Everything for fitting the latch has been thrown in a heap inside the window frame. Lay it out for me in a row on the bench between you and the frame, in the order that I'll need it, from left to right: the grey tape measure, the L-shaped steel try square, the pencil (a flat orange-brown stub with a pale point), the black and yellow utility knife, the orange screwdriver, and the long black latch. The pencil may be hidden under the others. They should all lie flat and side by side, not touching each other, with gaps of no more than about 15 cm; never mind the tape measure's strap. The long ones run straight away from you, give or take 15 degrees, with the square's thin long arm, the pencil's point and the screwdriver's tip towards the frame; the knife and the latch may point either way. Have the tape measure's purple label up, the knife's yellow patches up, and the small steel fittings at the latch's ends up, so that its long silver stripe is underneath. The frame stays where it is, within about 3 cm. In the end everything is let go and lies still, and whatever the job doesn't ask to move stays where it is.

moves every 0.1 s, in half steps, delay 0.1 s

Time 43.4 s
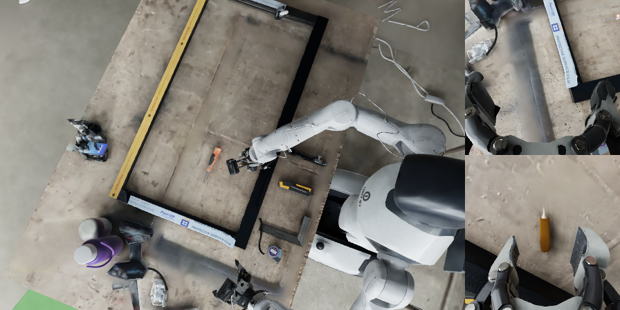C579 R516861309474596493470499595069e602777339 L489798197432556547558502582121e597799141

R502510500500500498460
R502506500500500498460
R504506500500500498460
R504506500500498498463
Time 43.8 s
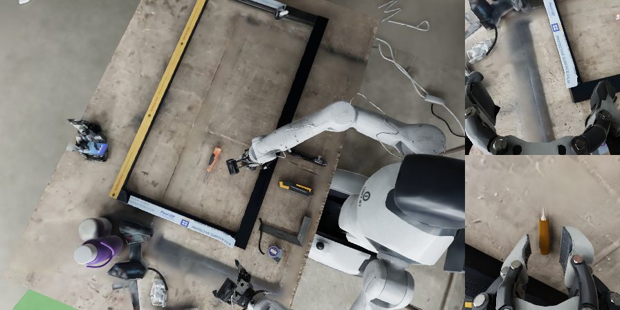C579 R516862309474596493470499595031e602778339 L489798197432556547558502582121e597799141

R504504500500500498475
R502504502502500500488
R502504500502500500488
R502502500500500500488
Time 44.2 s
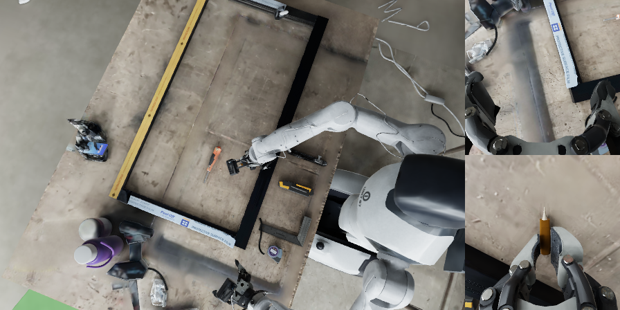C579 R516862309474596493469499595013e602778339 L489798197432556547558502582121e597799141

R502486500
R502470500
R498446500
R496428500e506480518
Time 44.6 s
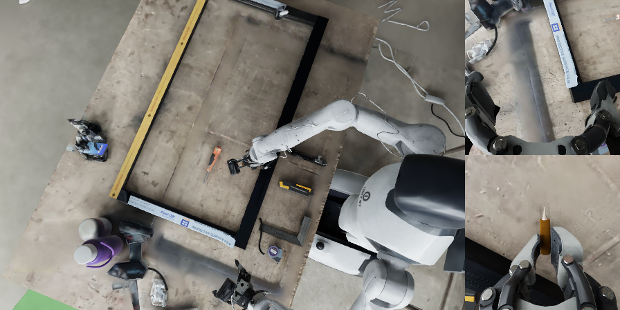C579 R517858309476597493469499595013e603776341 L489798197432556547558502582121e597799141

R506422494e511480526
R516424488
R520436486
R518448488
